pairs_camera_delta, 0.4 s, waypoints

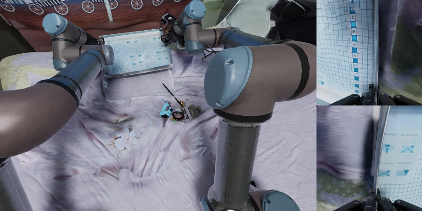R 49 -351 910, -32 5 95, -93 17 -33, 4. L -309 -303 862, 18 -7 98, -93 30 20, 4. Camera 785, 0 -41 -91

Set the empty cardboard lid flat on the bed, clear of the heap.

R: position x=+157 y=+17 z=-1 rotation rx=-3.3 ry=+6.6 rz=+9.2 grip=-4 | L: position x=+152 y=-45 z=+41 rotation rx=-3.4 ry=+6.9 rz=+9.9 grip=-4
